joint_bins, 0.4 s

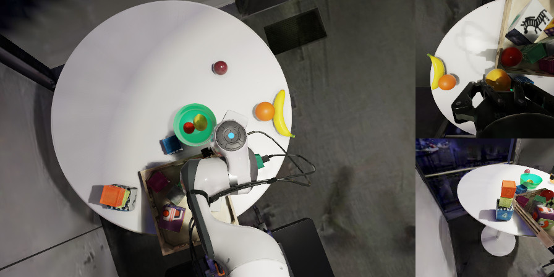R joints 17 10 -25 -126 7 137 -13, 551 -66 131, 3 1 -100, -4 100 0, 59. Camera 471 9 1160, 12 -4 -99, -34 -94 0

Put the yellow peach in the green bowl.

129 147 133 154 136 120 133 54
